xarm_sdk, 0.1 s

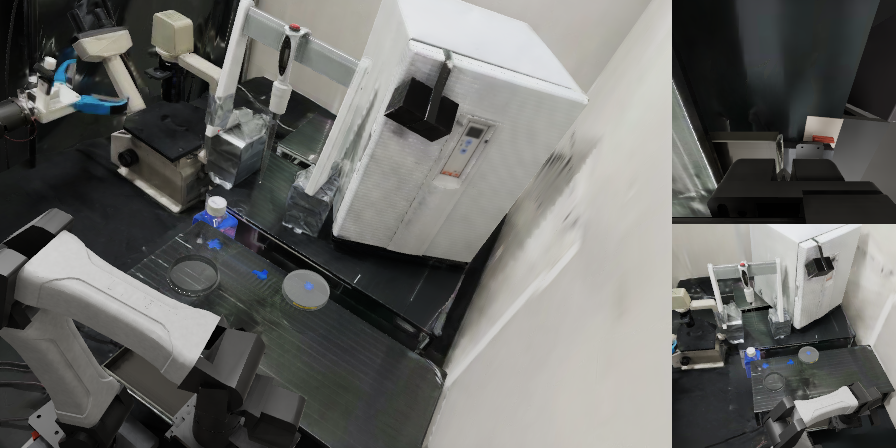R 62 -124 2, 5 1 -100, -100 -1 -5, 0. Camera -181 -294 699, 73 22 -64, 49 -82 28
arm.set_servo_cartesian([62.2, -124.3, 1.8, -176.9, 0.8, -89.5])
arm.set_gripper_position(0)

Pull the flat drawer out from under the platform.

arm.set_servo_cartesian([59.0, -126.6, 7.1, -179.7, 0.3, -87.5])
